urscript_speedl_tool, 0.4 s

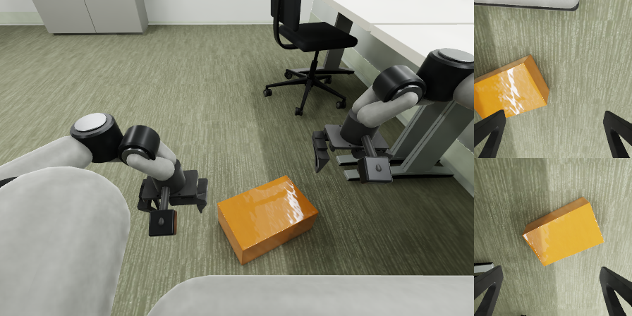R 225 365 343, -1 100 2, -100 -1 0, 89. L -119 449 290, 5 100 -1, -100 5 -6, 89. Base. Camera 1078, 1 70 71, 100 -2 0

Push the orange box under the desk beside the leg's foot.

speedl(in_tool([0.000, 0.000, 0.000, 0.00, 0.00, 0.00]), a=5) # right
rq_move(2) # right
speedl(in_tool([0.000, 0.000, 0.000, 0.00, 0.00, 0.00]), a=5) # left
rq_move(3) # left
set_base([0.027, 0.041, -0.016])
